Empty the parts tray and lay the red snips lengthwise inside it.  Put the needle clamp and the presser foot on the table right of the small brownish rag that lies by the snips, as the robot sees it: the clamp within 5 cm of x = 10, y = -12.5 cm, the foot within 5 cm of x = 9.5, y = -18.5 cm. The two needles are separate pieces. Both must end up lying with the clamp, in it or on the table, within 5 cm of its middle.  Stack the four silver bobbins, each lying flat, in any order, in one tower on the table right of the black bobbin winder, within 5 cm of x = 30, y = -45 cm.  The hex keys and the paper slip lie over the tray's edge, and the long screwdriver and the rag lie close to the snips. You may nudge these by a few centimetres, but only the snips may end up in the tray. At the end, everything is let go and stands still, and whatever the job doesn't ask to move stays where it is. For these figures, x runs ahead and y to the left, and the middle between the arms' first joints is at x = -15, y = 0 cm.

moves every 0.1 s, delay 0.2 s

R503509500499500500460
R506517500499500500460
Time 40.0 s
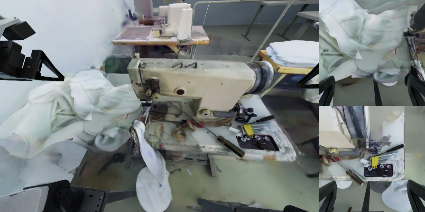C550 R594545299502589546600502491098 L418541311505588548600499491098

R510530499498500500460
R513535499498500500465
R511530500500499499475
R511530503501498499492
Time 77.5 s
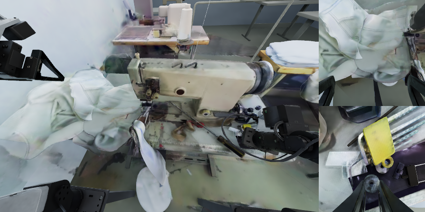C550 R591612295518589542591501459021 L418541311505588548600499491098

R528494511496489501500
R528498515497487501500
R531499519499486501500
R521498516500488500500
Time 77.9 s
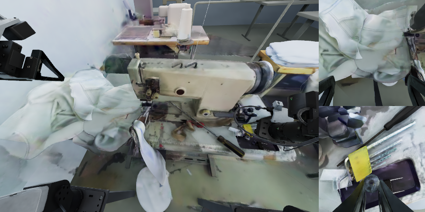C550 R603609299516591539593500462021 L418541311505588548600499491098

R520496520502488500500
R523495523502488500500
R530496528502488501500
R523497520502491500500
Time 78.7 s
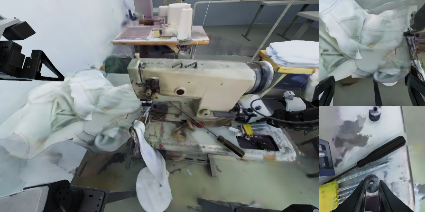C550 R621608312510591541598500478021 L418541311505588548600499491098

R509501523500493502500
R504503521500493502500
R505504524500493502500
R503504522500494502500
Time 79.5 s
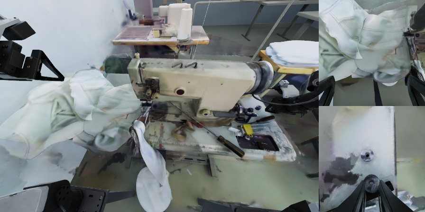C550 R630608328506590542599499488021 L418541311505588548600499491098

R495504510500497503500
R495504511500497502500
R494503511500497502500
R493504511500496502500
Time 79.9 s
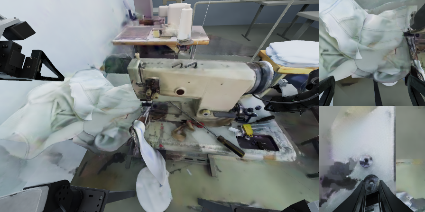C550 R631609330505590542599499490021 L418541311505588548600499491098

R493504510500497502500
R493503507500497502500
R493502504500498502500
R493502503500498502500
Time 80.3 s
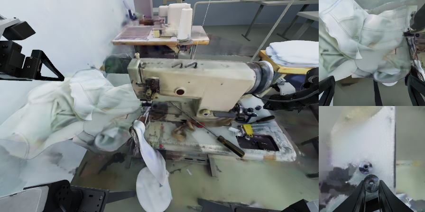C550 R631610332505591542600499491021 L418541311505588548600499491098

R493502503
R493502503
R494502503
R496501502
R498500501
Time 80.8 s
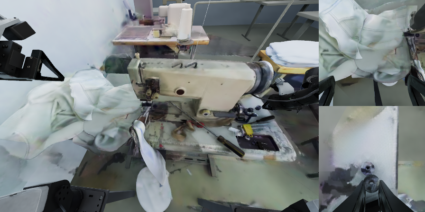C550 R630610333503591542600500492021 L418541311505588548600499491098

hold
hold
hold
R500501505
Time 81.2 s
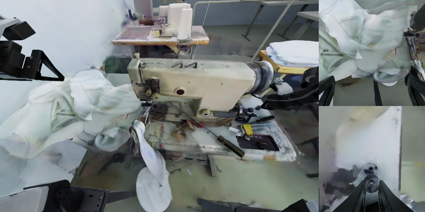C550 R629610333502591542600501493021 L418541311505588548600499491098

R500502508
R500502508
R500504506
R501505505
R502505505
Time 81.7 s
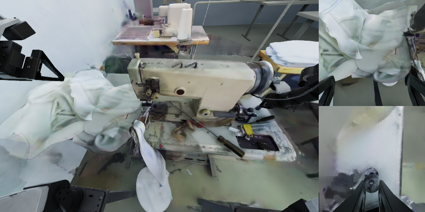C550 R629611336502590543600501494021 L418541311505588548600499491098

R502507504
R502507503
R502505502
R503503502
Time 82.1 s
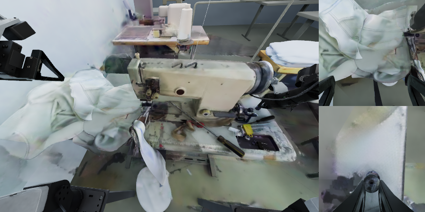C550 R629613336501591542600502495021 L418541311505588548600499491098

R503501502
R502501501
R502501501
R502501501
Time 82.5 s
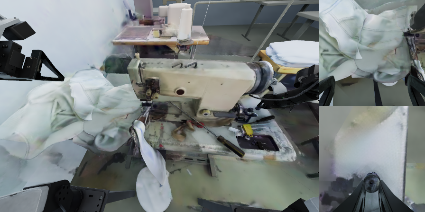C550 R629613337501591542600501495021 L418541311505588548600499491098

R502501500
R501502499
R501502498
R500502498
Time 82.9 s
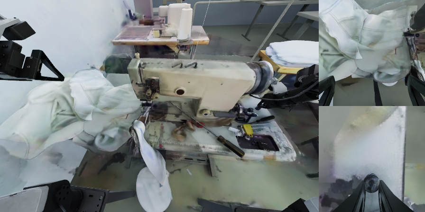C550 R629613338502590543600501493021 L418541311505588548600499491098

R500503497
R499503497
R499503497
R499502498
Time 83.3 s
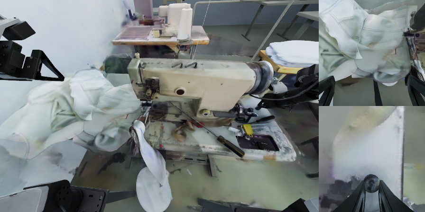C550 R629613338502590543600501493021 L418541311505588548600499491098

hold
hold
hold
R500500500500500500519
R500500500500500500519
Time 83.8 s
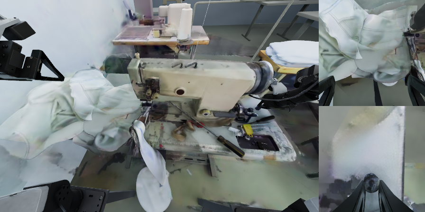C550 R629613337502590543600501493021 L418541311505588548600499491098

R500500500500500500512
hold
hold
hold
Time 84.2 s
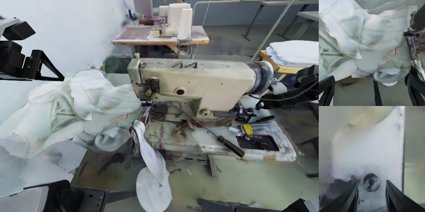C550 R629613337502590543600501493039 L418541311505588548600499491098

R500493500
R500486500
R500479500
R501471502
R502462503501497499500
R501456503501495498500
R495462488499489497500
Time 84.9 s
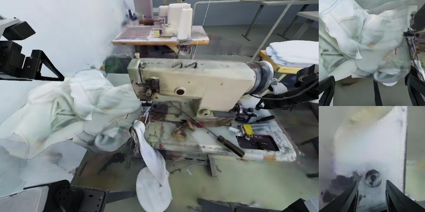C550 R629612336501592540600502493039 L418541311505588548600499491098

R489471472498483497500
R488479469498484497500
R485486464497482498500
R485490461496480498500
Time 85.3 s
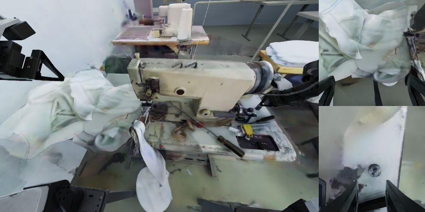C550 R626606332498593536600500504039 L418541311505588548600499491098

R488491465497482498500
R487490464497481498500
R485490463498479498500
R486490468498482499500
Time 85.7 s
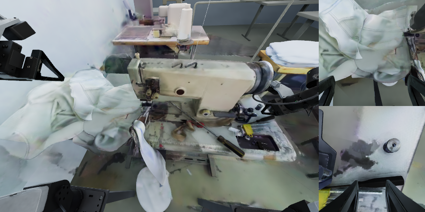C550 R622607321494595530598499521039 L418541311505588548600499491098

R484492466498481499500
R482494465497480499500
R483495468498482499500
R480497467497481499500
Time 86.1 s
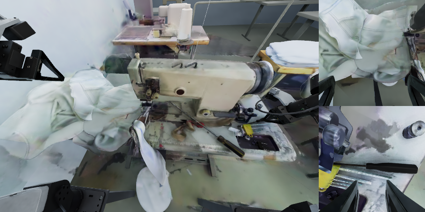C550 R617607311491597524593499538039 L418541311505588548600499491098

R479499467497480498500
R481499470497483498500
R482500472497484498500
R484500477497484498500
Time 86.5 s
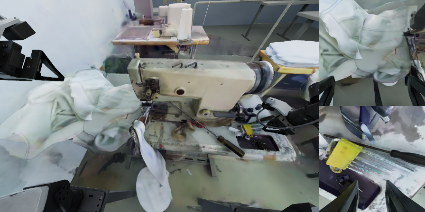C550 R611610300488598517585501553039 L418541311505588548600499491098

R483502479497485498500
R486501482498487498500
R489498486499490498500
R494499491500493498500
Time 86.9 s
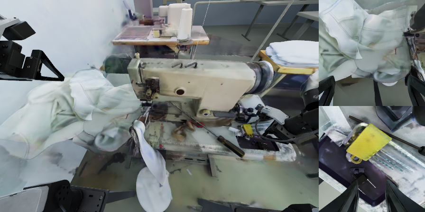C550 R606612294487598512577503564039 L418541311505588548600499491098

R496500496501496499500
R496502497
R496503498
R496503498
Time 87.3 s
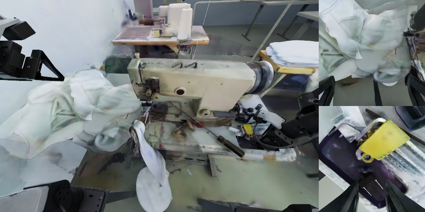C550 R605614293487599511574502567039 L418541311505588548600499491098

R496504498
R497503498
R497501498
R498499498
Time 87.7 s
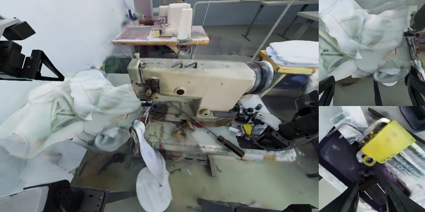C550 R604616292488599511574501567039 L418541311505588548600499491098

R498498497
R498499497
R497499496
R498499496
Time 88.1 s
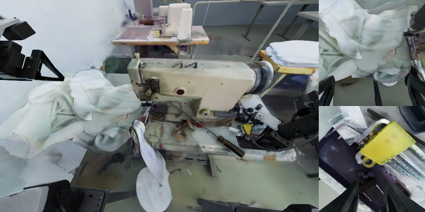C550 R604616293488599512574501568039 L418541311505588548600499491098

R498498497
R498498498
R499498499
R499498499
R500498500
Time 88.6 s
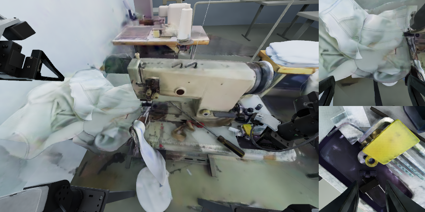C550 R604616292487599511574502568039 L418541311505588548600499491098

R500498501
R500498501
hold
hold
hold
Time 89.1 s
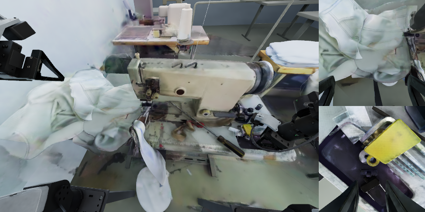C550 R604616292487599511573502568039 L418541311505588548600499491098

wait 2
R498505501502506501500
R496509502503512502500
R495509502503512502500
R498508505503510501500
